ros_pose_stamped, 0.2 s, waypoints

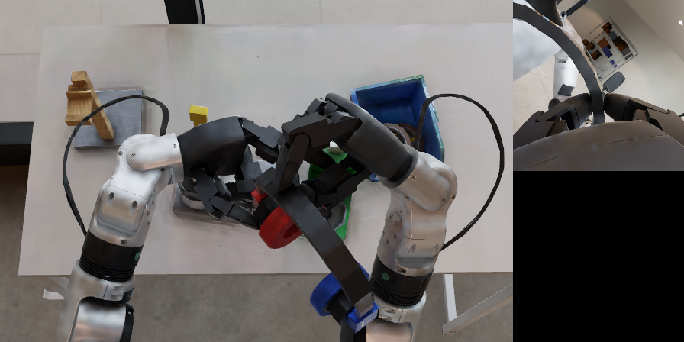R 251 -26 388, -63 78 1, 48 37 80, 9, tips -23 79 126, -23 96 123, -56 47 56. L 267 -22 300, -80 -58 15, 60 -80 8, 42, tips 12 52 126, 11 102 132, 44 34 51. Camera 39 1 1029, 34 -1 -94, -3 -100 0
right_pose: {position: {x: 0.2512, y: -0.0257, z: 0.3884}, orientation: {x: 0.011, y: -0.702, z: -0.561, w: 0.439}}
right_gripper: {position: 0.0091}
right_thumb: {thumb_x: -0.0230, thumb_y: 0.0790, thumb_z: 0.1258}
right_index: {index_x: -0.0230, index_y: 0.0962, index_z: 0.1230}
right_middle: {middle_x: -0.0563, middle_y: 0.0472, middle_z: 0.0560}
left_pose: {position: {x: 0.2672, y: -0.0216, z: 0.2998}, orientation: {x: 0.626, y: 0.176, z: -0.712, w: 0.265}}
left_gripper: {position: 0.0425}
left_thumb: {thumb_x: 0.0125, thumb_y: 0.0520, thumb_z: 0.1263}
left_index: {index_x: 0.0114, index_y: 0.1020, index_z: 0.1317}
left_middle: {middle_x: 0.0439, middle_y: 0.0342, middle_z: 0.0515}

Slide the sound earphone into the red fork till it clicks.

right_pose: {position: {x: 0.2523, y: -0.0256, z: 0.3855}, orientation: {x: 0.007, y: -0.704, z: -0.553, w: 0.445}}
right_gripper: {position: 0.0000}
right_thumb: {thumb_x: -0.0230, thumb_y: 0.0792, thumb_z: 0.1257}
right_index: {index_x: -0.0231, index_y: 0.0965, index_z: 0.1231}
left_pose: {position: {x: 0.2653, y: -0.0212, z: 0.3096}, orientation: {x: 0.629, y: 0.161, z: -0.710, w: 0.272}}
left_gripper: {position: 0.0242}
left_index: {index_x: 0.0114, index_y: 0.1022, index_z: 0.1317}
